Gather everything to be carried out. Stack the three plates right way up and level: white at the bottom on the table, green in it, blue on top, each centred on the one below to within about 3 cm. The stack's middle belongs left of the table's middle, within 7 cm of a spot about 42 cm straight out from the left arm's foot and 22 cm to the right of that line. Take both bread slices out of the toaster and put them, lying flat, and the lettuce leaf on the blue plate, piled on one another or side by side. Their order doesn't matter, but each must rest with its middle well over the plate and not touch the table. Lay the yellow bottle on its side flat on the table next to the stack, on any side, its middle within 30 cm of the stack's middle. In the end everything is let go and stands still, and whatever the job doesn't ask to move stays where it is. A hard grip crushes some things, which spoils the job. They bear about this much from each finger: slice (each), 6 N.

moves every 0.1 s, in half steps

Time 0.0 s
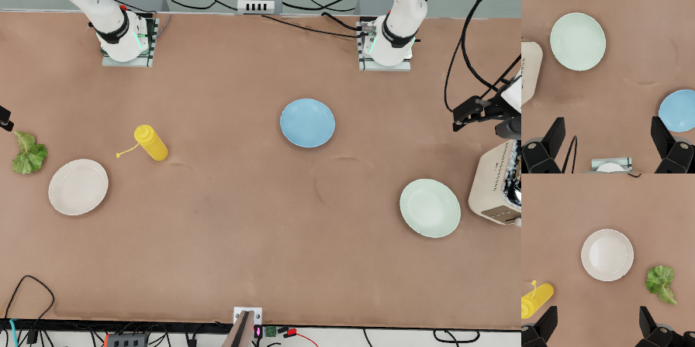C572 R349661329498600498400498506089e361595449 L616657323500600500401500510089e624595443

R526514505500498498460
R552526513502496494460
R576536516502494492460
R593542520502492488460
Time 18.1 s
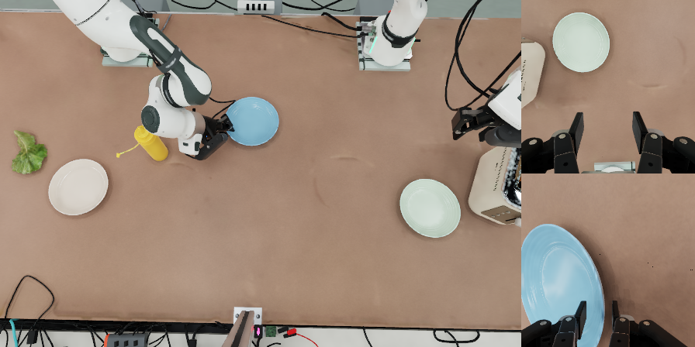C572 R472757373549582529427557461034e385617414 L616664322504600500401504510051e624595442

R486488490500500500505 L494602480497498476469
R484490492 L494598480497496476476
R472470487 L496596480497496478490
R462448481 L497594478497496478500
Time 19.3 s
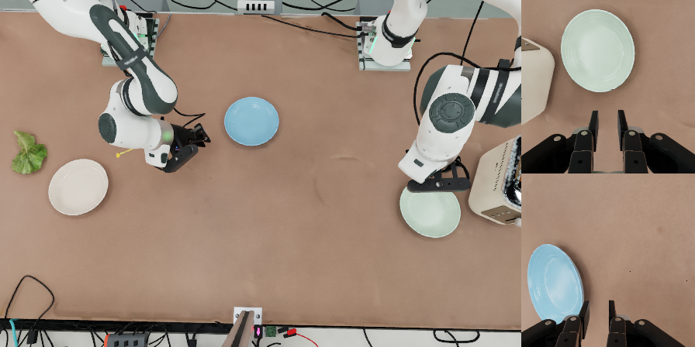C572 R453742355550583525426556464024e377611419 L614708315536593500407536507024e618602424

R448522407 L497592472495498478500
R448528405502500504500 L495592470495498478500
R446530405 L497592468495498478500
R444534403504502502500 L497588464495498478500
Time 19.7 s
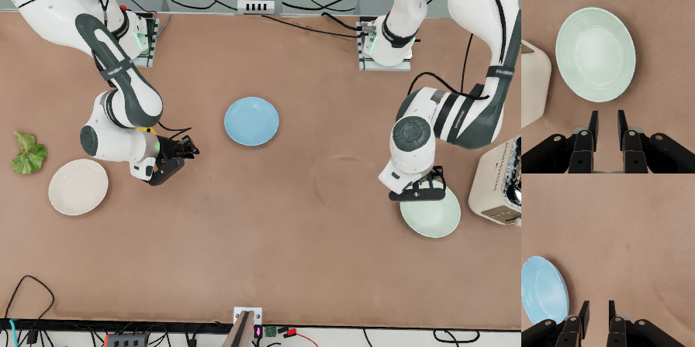C572 R445740344550583524425556465024e375612416 L613723314545589499411545506024e615608416

R440534403 L497590462495496478500
R438534405502502504500 L497590460495496478500
R436534408 L497590458493498478500
R434534410 L495590452494498480500
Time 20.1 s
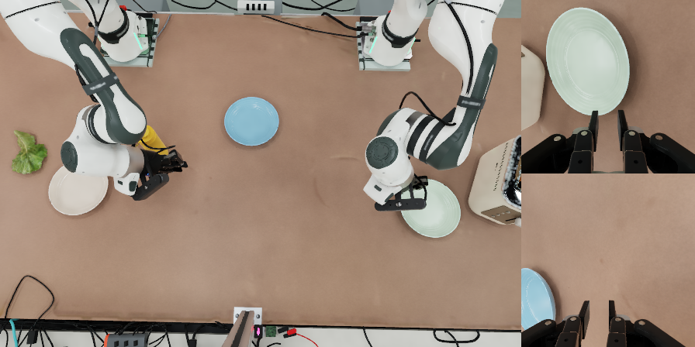C572 R436740333551583522423555467024e372616411 L613737311554584500416553505024e611616407

R430532412502500504500 L495588446496498482500
R428534412 L493586442496498484500
R422536414502500504500 L497558450496498488500
R418536418 L501530462496498490500
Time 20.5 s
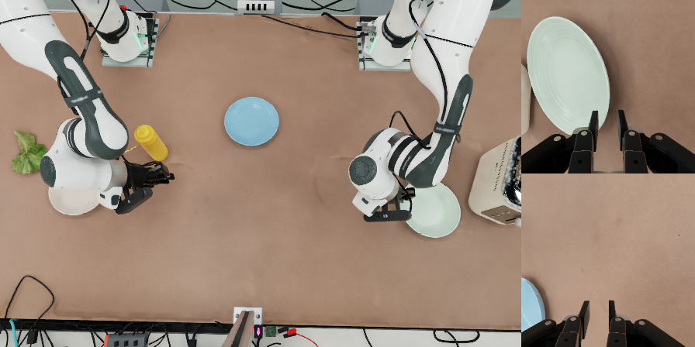C572 R426740322551584520422555469024e369620408 L611750307557582500418557504024e607625400

R416538422502500504500 L503506474496500492500
R412538426 L506488482496500492500
R406540430502500506500 L506484486496500492500
R406540434 L506486490496500492500
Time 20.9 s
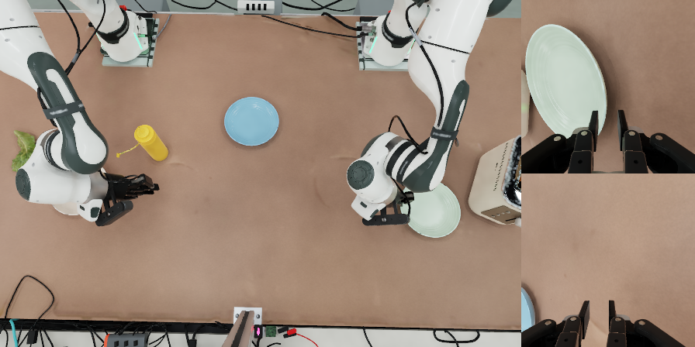C572 R414740314551584519421554470024e366623404 L611750304558581499419558504024e607628398

R401538440502500506500 L504490494496498494500
R399538446 L502496498
R397540450502500506500
R391540459
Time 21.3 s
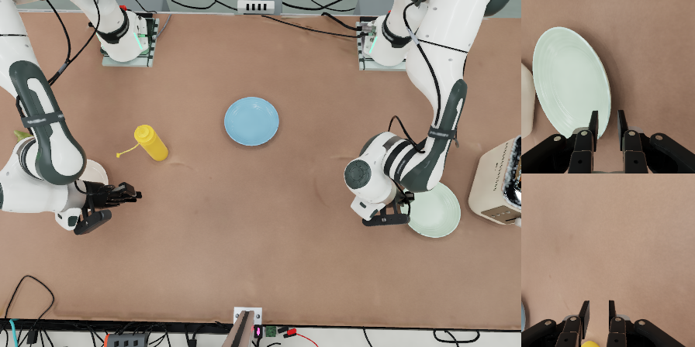C572 R401739308551584518420554472024e362626402 L611749304560580498420560503024e606628398

R389540467502500506500
R389540473
R388540481502500506500
R386540487
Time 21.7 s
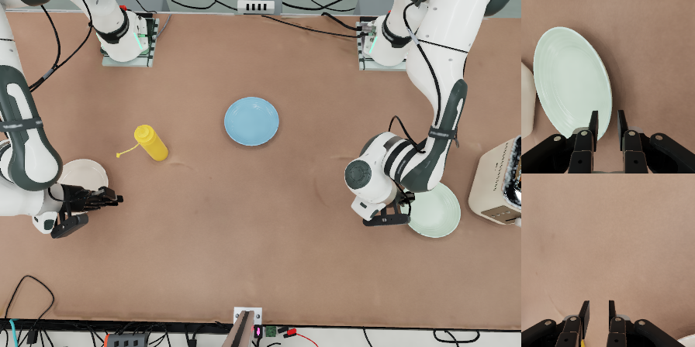C572 R387740305551585516419553474024e357627401 L612749304560580498420560502024e606628398

R388540491502500506500
R386538497502500506500
R386538501502500506500
R386536505502500506500
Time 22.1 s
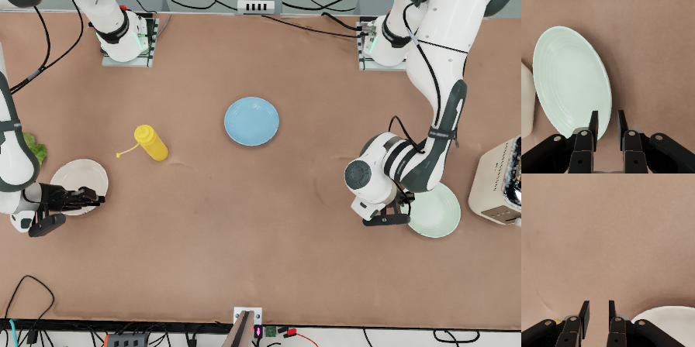C572 R373740305551585514419553475024e352627402 L612749304560580498420560502024e606628398

R386536511502500506500
R386534515504498506500
R386532519504498508500
R387532523504498508500
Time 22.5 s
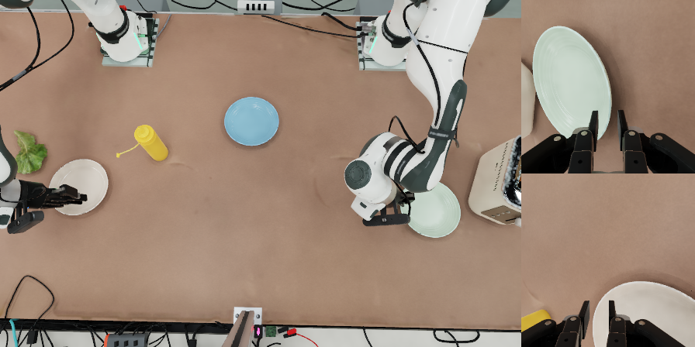C572 R358741307550585512418552477024e348627403 L612749304560580498420560502024e606628398

R387530525504500508500
R389528527504500506500
R389526531504500506500
R389524535504498506500
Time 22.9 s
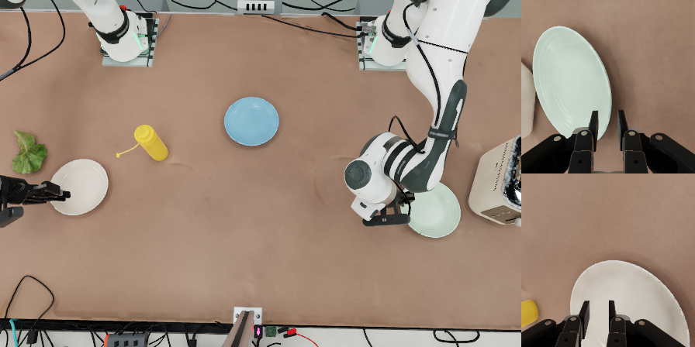C572 R344741310550586510417551479024e343627404 L612749304560580498420560502024e606628398

R389524535504498508500
R395526533504498508500
R403528528504498506500
R415530526504498506500
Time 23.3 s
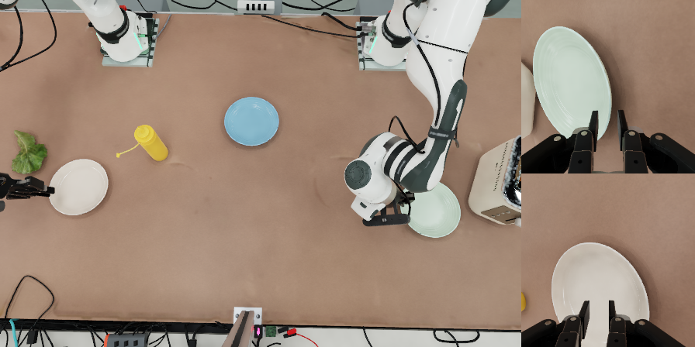C572 R331742314550586509416550480024e339627406 L612749304560580498420560502024e606628398

R427532522504496506500
R436532518506496506500
R450532513506494506500
R454538509506494506500
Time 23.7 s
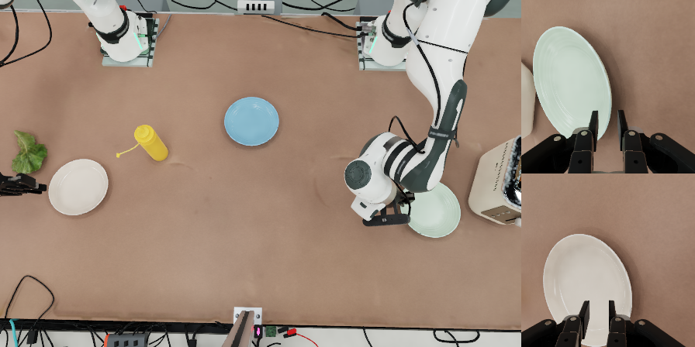C572 R325742316550587508416550481024e337627406 L612749304560580498420560502024e606628398

R458542505506494506500
R458546505506494506500
R456550503506496504500
R454554501506496504500
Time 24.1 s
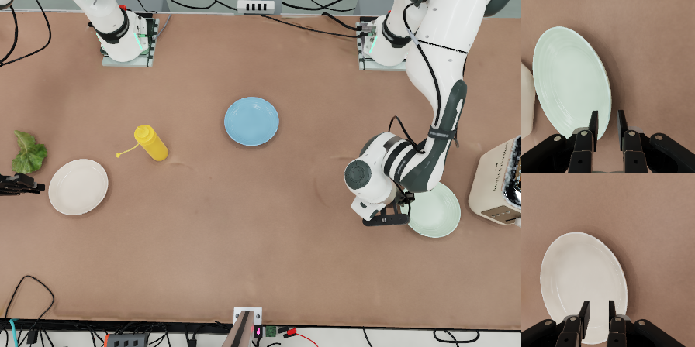C572 R323742316549587508415550481024e337628406 L612749304560580498420560502024e606628398

R454556501506496504500
R458552501506494504500
R464548501506494504500
R468542501506494504500
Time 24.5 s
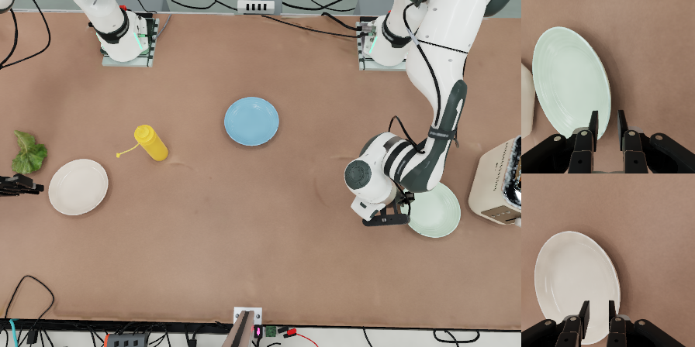C572 R322744316549587508415550481024e335629406 L612749304560580498420560502024e606628398

R470540501506494506500
R470540503506494506500
R470540503506494506500
R476536501504496504500
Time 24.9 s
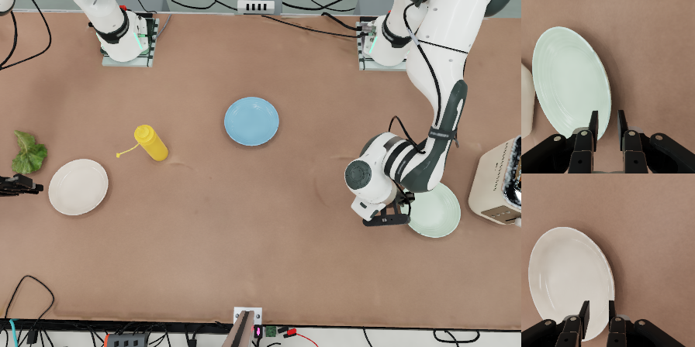C572 R319746317547587510415548480024e335631405 L612749304560580498420560502024e606628398

R484528496
R492516494
R498504494
R502494496
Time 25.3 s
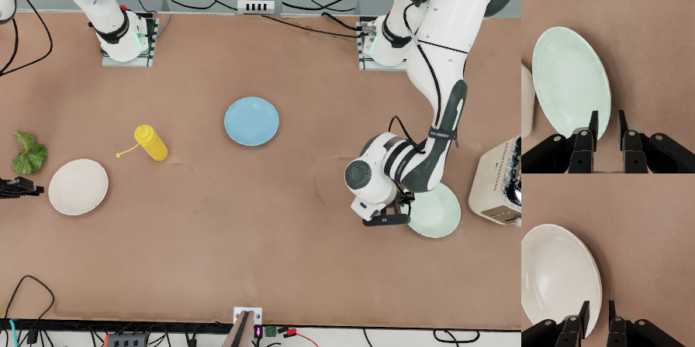C572 R317750316547588511415548480024e333634403 L612749304560580498420560502024e606628398

R504490498
R504492502
R504494504
R502496506
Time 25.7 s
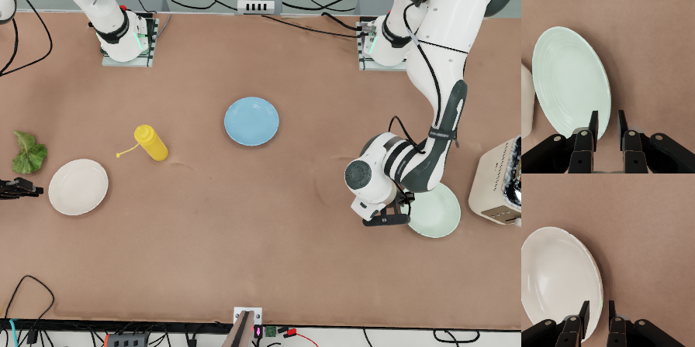C572 R318750315547588511415548479024e333634403 L612749304560580498420560502024e606628398

R502496506
R502496506
R502496506
R502496506
R502496506
R502496506
R502498506
R502498506
R502500504
hold
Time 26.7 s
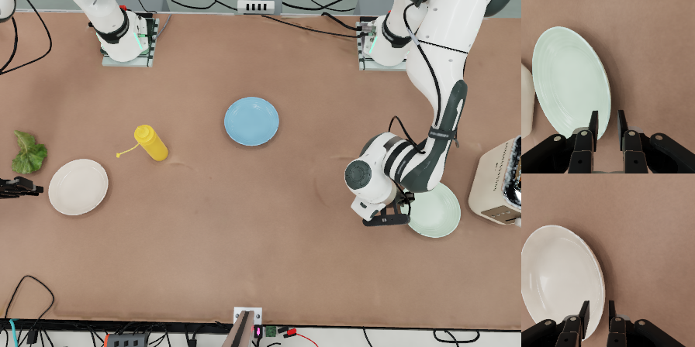C572 R318749316547587511415548480024e333634404 L612749304560580498420560502024e606628398

hold
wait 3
R506518500
R514532502
R522546503
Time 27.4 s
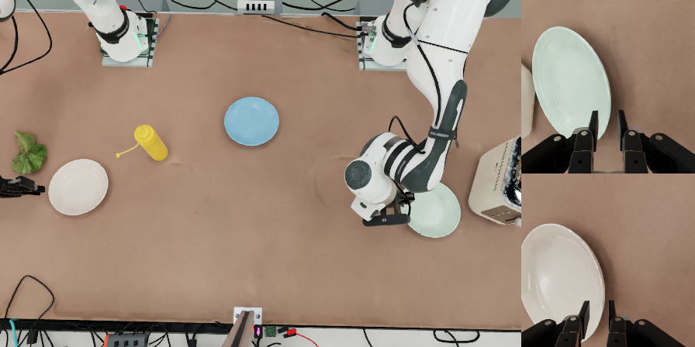C572 R319751317547588511415548480024e334633404 L612749304560580498420560502024e606628398

R528552503
R526550499
R522548497
R516540494
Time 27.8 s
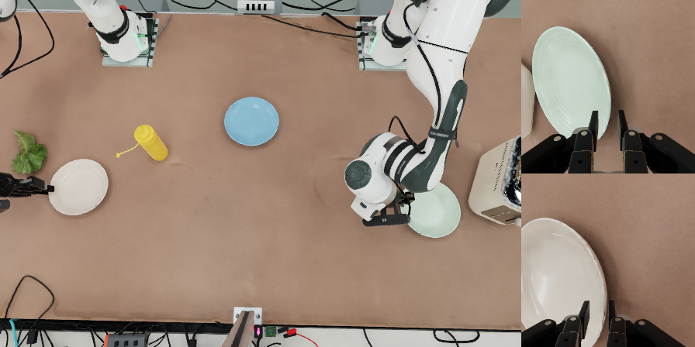C572 R322756319547588512414548481024e334633403 L612749304560580498420560502024e606628398

R512536490
R506528488
R504524486
R502520486
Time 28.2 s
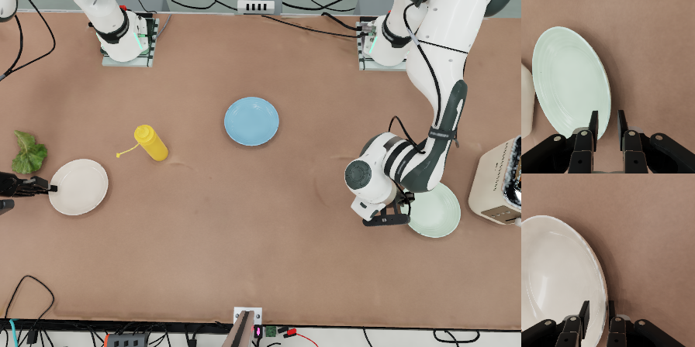C572 R323758320546588512414548481024e335634403 L612749304560580498420560502024e606628398

R502520484
R502518486498500498476
R502512486498500498476
R500506486498500496477
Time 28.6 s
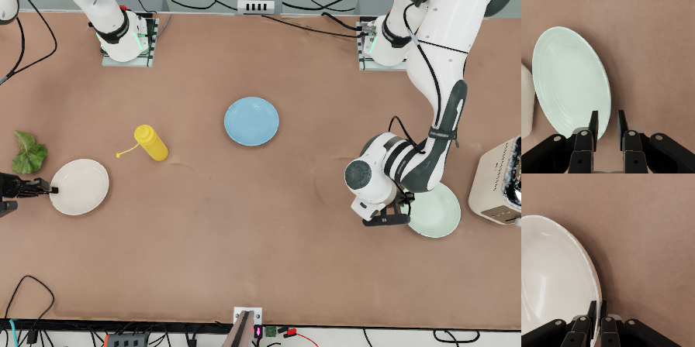C572 R324760319546588512414548481008e335635402 L612749304560580498420560502024e606628398

R498500486498500496492
R496502490498500498492
R496502494498498498493
R494490498
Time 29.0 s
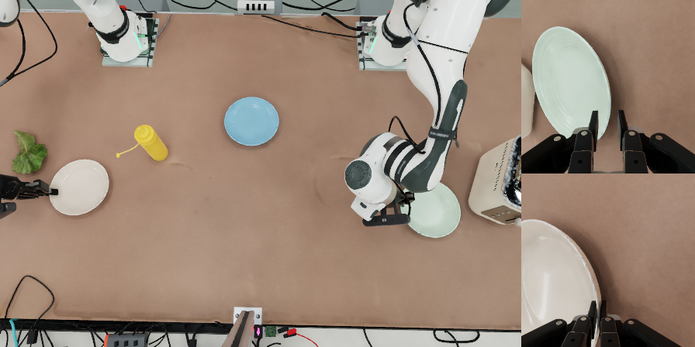C572 R324760318548587511415549481008e334636402 L612749304560580498420560502024e606628398

R496480498
R496436502
R498394504
R502400510
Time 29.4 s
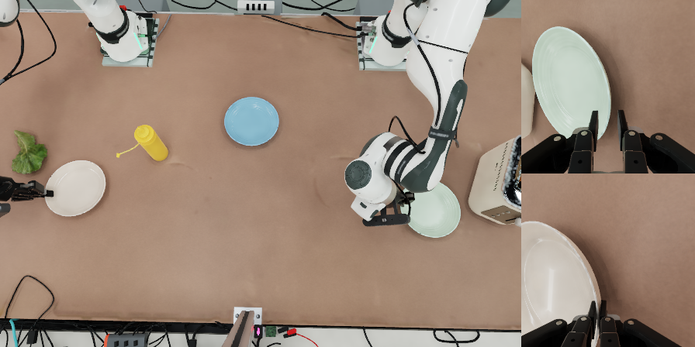C572 R323755315547588510415548479007e334635402 L612749304560580498420560502024e606628398

R506416518
R509444524
R511466528506502500493
R511478530508502500493
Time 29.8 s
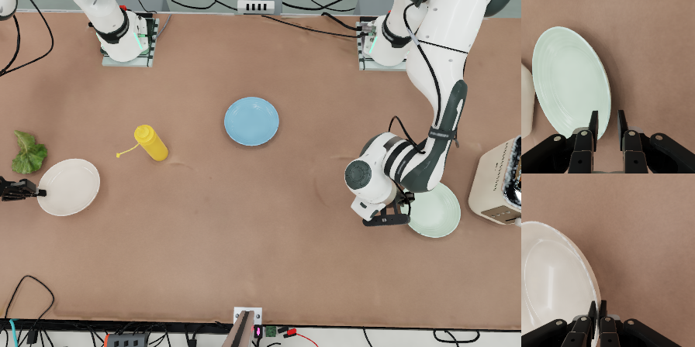C572 R322749314547588509415548478007e335632404 L612749304560580498420560502024e606628398

R511480530508502500493
R511480526506504502493
R507482522504504502493
R504486518
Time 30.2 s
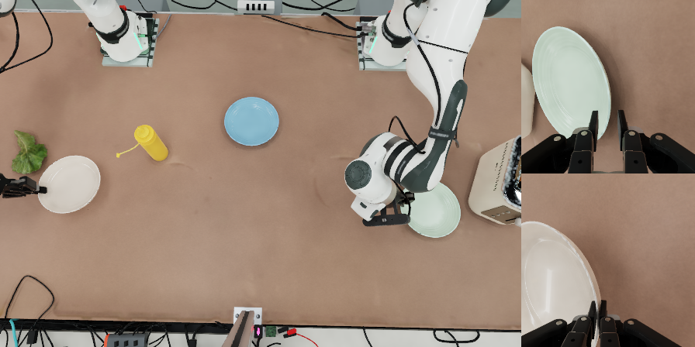C572 R323747316548587511415549480007e335631405 L612749304560580498420560502024e606628398

R502492512
R500500506
R498506502
R496510496
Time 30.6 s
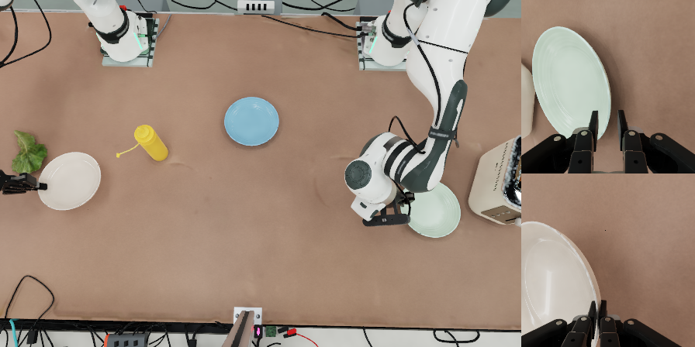C572 R324745318548587511415550481007e336628406 L612749304560580498420560502024e606628398

R494508494
R496506492
R496506492
R498504494
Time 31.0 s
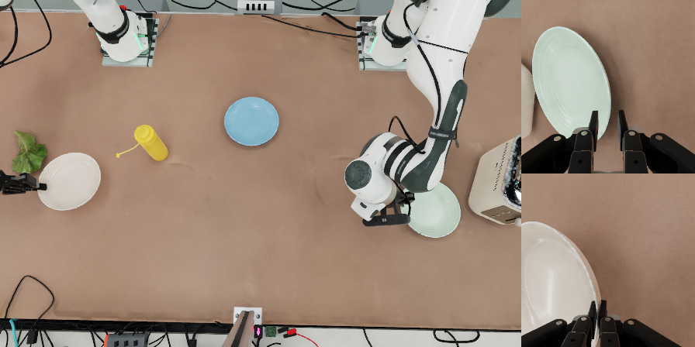C572 R324746318547587511415549480007e336628406 L612749304560580498420560502024e606628398

R500504494
R500504494
R500504496
R500504496
R498504496
R498504496
R498504496
R498502496
R498500494
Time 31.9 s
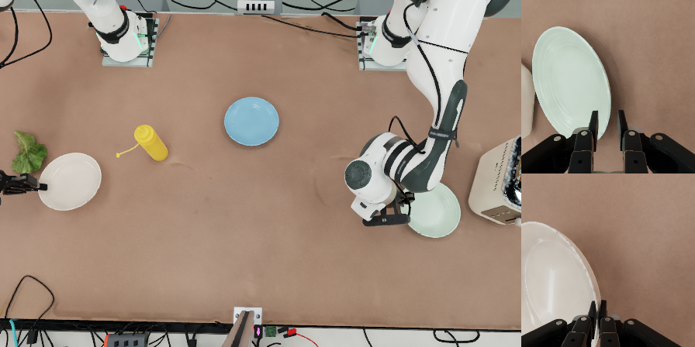C572 R324746318547587511415549480007e336629406 L612749304560580498420560502024e606628398

R498500494
R500498496
hold
hold
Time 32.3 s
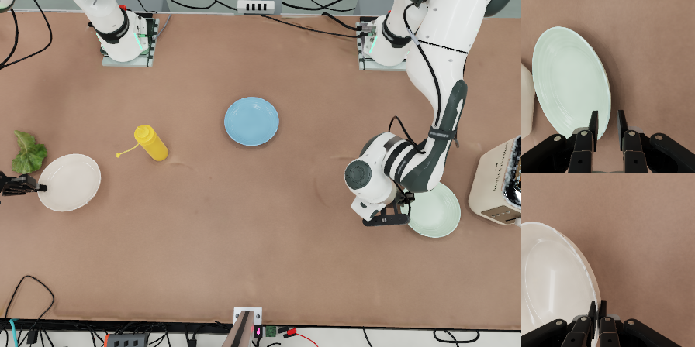C572 R323746317547588511415548480007e336629406 L612749304560580498420560502024e606628398

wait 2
R530498495 L510514500
R558500487 L520530500
R582500482 L528542499
R595500478 L534546499
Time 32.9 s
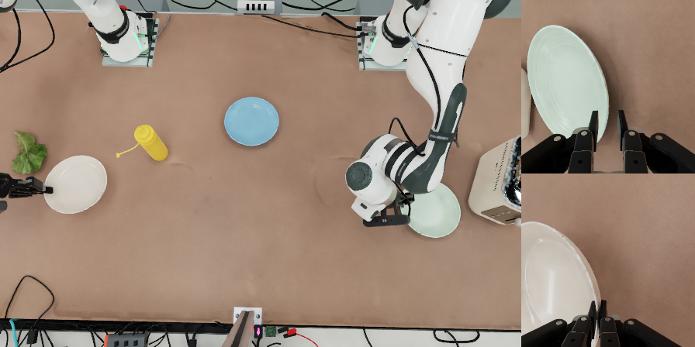C572 R331746315548587511415549480007e338629405 L613753304560580499420560503024e606629397

R597502478 L534544497
R596504482500500502493 L532538497
R584504488 L524528497
R572502492 L520518498
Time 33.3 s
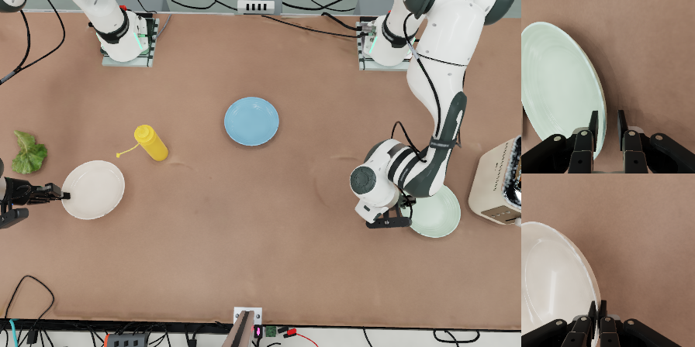C572 R345746310547587513415549480007e343629403 L617759304560580499420560504024e607632395

R574502492 L512508498
R580502492 L510502496
R588502490 L508498496
R580502492 L508498496
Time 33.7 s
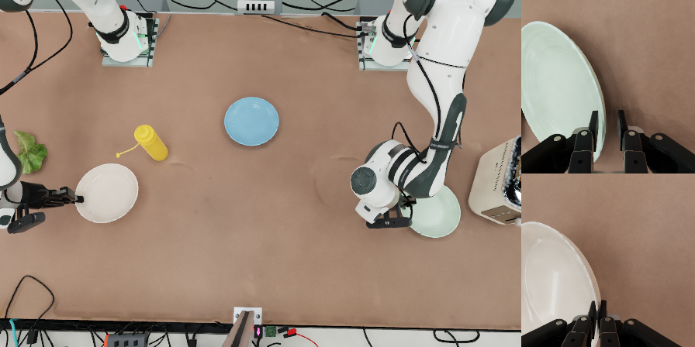C572 R357746308546588513415548479007e347629402 L617760304560580499420560504024e607632395

R568502494 L508498498
R570502494 L508498496498500498476
R580502492500504496493 L506500498498500498476
R590502488 L504500500498500500477
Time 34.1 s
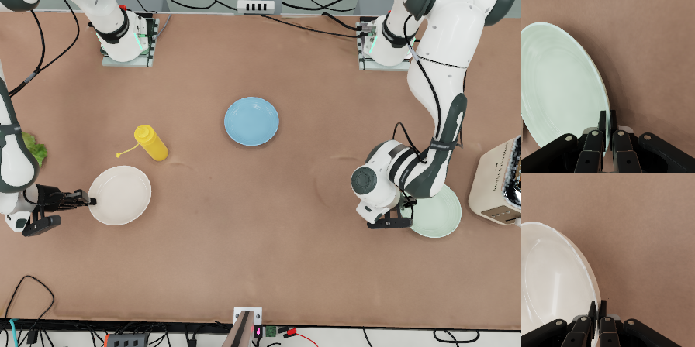C572 R367746306546588514415548479007e350629401 L618759303560580498420560503007e607632395

R598502486 L500500500498500500493
R602502482 L500502502500500500493
R600502480 L500500502500500500493
R600502480 L500490502
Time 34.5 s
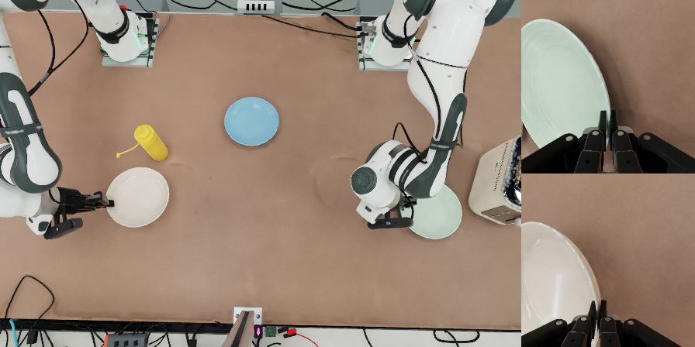C572 R382746304545588514414547479007e355630400 L618759303560580498420560503007e607632395

R598502480498504496493 L500478502
R600502480498504496493 L500448502
R602500480498504496493 L500418502
R600500482498504494493 L500394504
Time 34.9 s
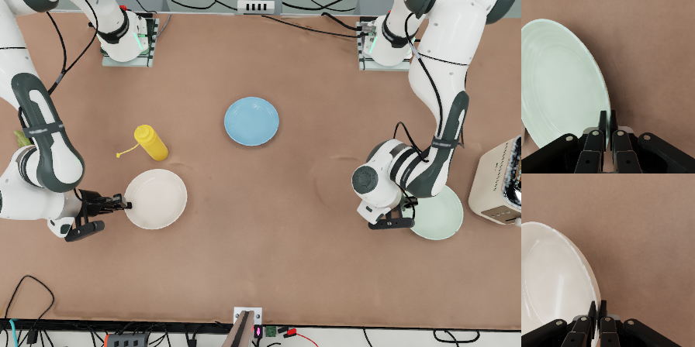C572 R396746303545588515414547479007e360631399 L618756302560580497420560502007e607631396

R602502484500504494493 L502406510
R602502484500504494493 L502430520506500500493
R600502484498504494493 L501460524508500500494
R602502488498504496493 L499478526510500500494
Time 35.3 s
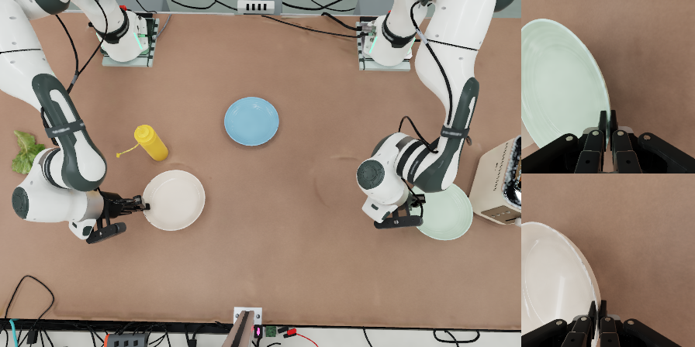C572 R411746301545588515414547479007e366633397 L619747301560579495420561500007e608626399

R602502492498504496493 L499486524510500500494
R602502494500504496493 L497486522510500500494
R602500498500504496493 L494484516508500502494
R600502500498504494493 L494484512
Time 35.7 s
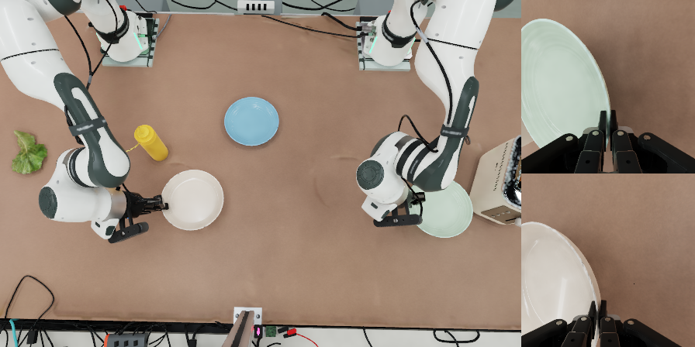C572 R426746302545588515414547480007e371635397 L619747303561579498421561503007e608626399

R598502502498504496493 L496488506
R598502508498504496493 L498494504
R600502512
R598502514 L500504502
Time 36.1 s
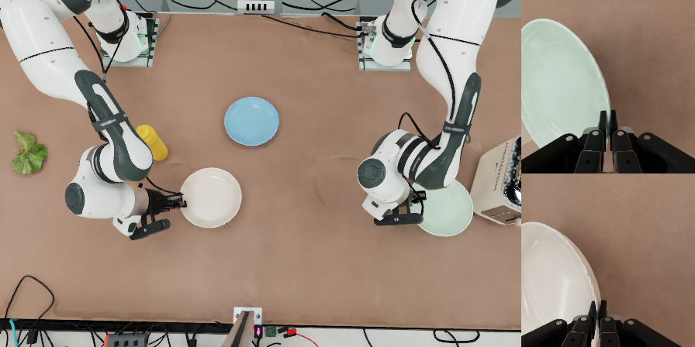C572 R440747304545588515414547480007e377636397 L618745304560580499420560503007e608624400

R598502518 L500506500
R597502522 L500504498
R595502524500502496493 L500502496
R593500528 L500502496
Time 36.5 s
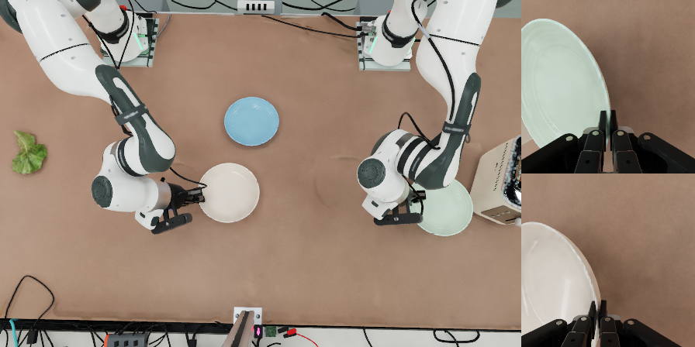C572 R454747308545588515414548480007e382636398 L618745304560580499420560503007e608624400

R593502530 L500502496
R591502530 L500502496
R591502534 L500502496
R591502538 L500502496
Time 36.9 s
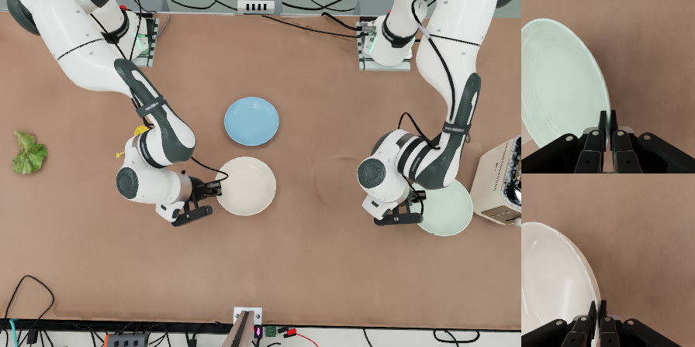C572 R468747314545588516415548480007e387637399 L619745304560580499420560503007e608624400

R589502540 L500502496
R587504542500504496493 L498502496
R585504546 L498502496
R583504546 L498502496
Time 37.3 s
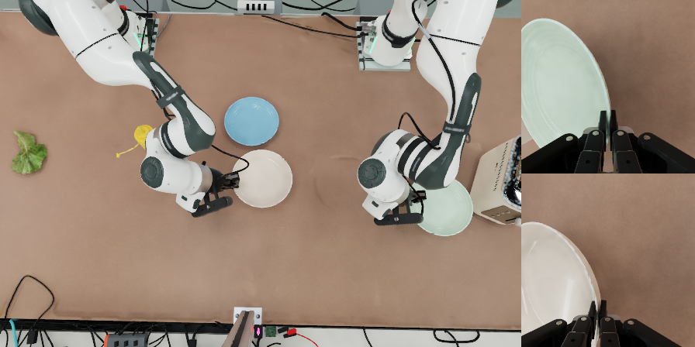C572 R481747320546587516415548480007e392637401 L619745304560580499420560503007e609624400

R581504550 L498502496
R581504552502502498493 L500502496
R579504554 L500502496
R579504554
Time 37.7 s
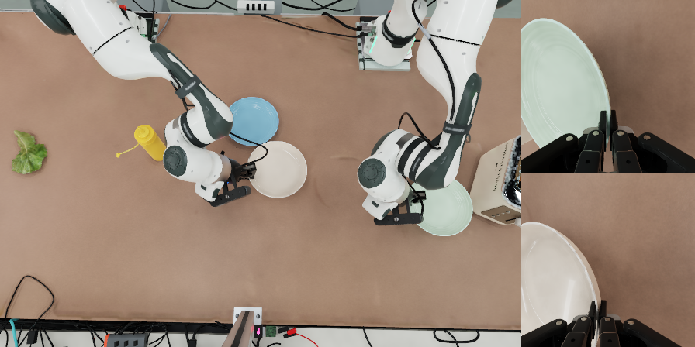C572 R493747328546587517415549481007e398638403 L618745304560580499420560503007e609624400

R579504552
R577504552
R577504552
R577504554
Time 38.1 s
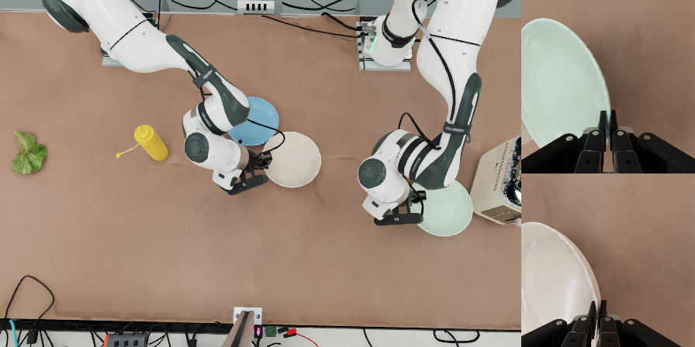C572 R505747337546587517415549481007e403638406 L618745304560580499420560503007e609624400

R577504552
R577504552
R577504552
R577504550
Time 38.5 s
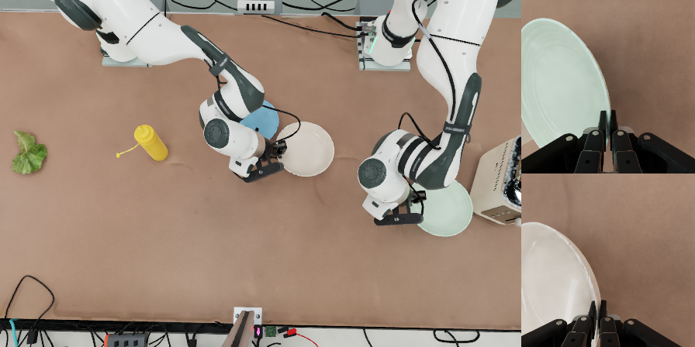C572 R517746346546587517415549481007e408639409 L618745304560580499420560503007e609624400

R579506550
R579506550
R577506548
R573516544498500498493
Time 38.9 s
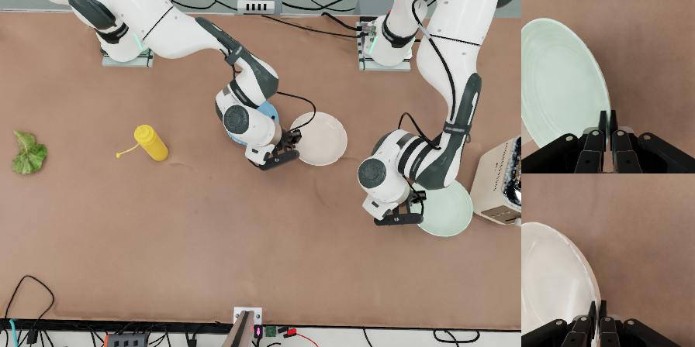C572 R528746355547587518415550482007e413641412 L618745304560580499420560503007e609625400

R567524538
R549524523
R534536509
R522540501
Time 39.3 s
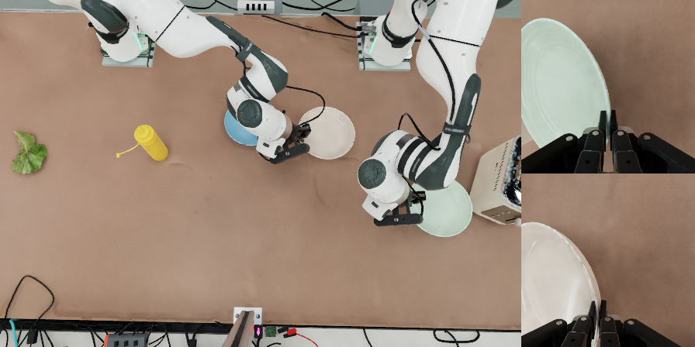C572 R535750361547586519415550482007e417645414 L618746304560580499420560503007e609625400

R514536496
R510536494
R510532494
R508528496
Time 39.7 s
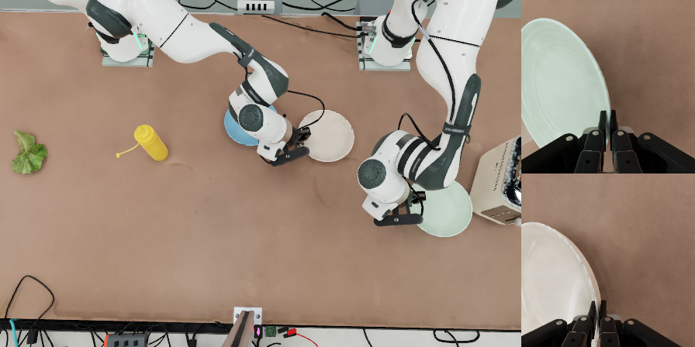C572 R536755361547586519415550483007e418648413 L618746303560580499420560503007e608625400

R508524498
R508518498
R508516498
R508516498
